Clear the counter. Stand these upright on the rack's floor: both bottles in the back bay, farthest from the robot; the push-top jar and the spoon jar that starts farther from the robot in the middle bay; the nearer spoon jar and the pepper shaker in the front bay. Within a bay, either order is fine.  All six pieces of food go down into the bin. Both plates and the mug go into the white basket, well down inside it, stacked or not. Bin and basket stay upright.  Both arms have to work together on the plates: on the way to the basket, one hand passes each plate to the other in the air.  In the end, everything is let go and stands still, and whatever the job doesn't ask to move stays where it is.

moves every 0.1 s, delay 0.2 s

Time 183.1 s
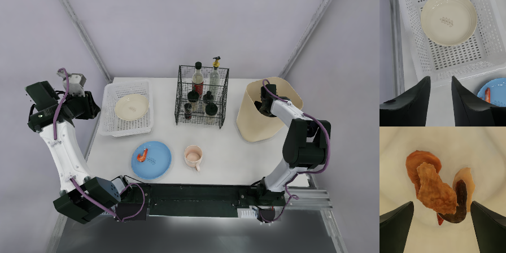C559 R587695373520592534587499451074 L399638360510556582599499489026

hold
hold
R503486501503500497500
R506471503506501494500
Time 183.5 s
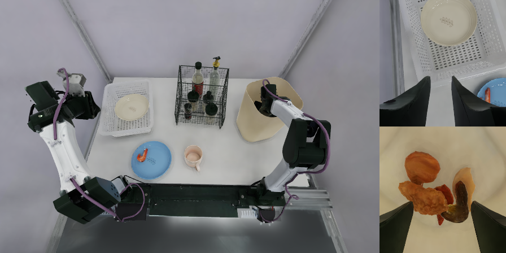C559 R587695373520592534587499451074 L399638360510556582599499489026

R508450506510501492500
R510431508513501490500
R510417506513501490500
R508412501510500490500
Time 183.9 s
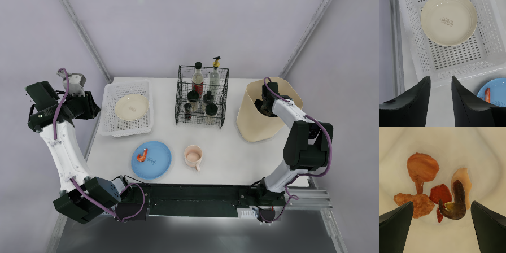C559 R588689374523590538586499450074 L399638360510556582599499489026

R505412496508500490500
R504413492507500490500
R503414487509500488500
R502413485511500486500
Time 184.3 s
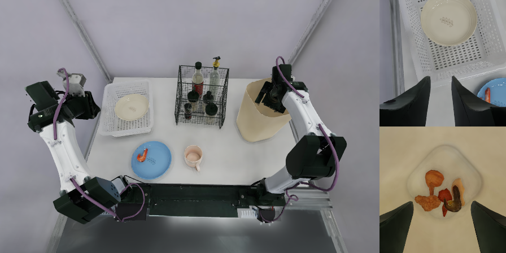C559 R590660379529580553586502449074 L399638360510556582599499489026

R500419483512500486500
R500423484512500487500
R495441484508498490500
R489456484504495493500
